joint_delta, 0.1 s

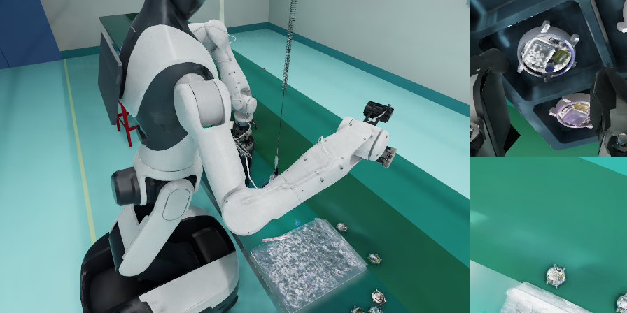R joints -84 -38 121 -106 -20 -25 73, 453 -440 361, 73 32 -60, 40 -92 0, 120. L joints -5 -74 47 -92 72 -38 -17, 329 118 43, 0 0 -100, -50 86 0, 44. Camera -228 -853 886, 36 69 -62, 88 -47 0

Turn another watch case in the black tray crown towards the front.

L507493503513510503510499
